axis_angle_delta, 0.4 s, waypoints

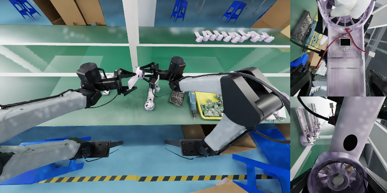R 388 17 186, 14 99 -4, 3 4 100, 64. L 310 60 209, 22 -97 -10, 38 -1 93, 76. Camera 51 12 545, 46 -2 -89, -1 -100 2

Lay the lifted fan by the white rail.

right position: 0.0 0.0 0.0; gripper: 6.0
left position: 0.9 -0.2 0.5; rotation: -0.48 -0.72 0.51 1.2; gripper: 7.1
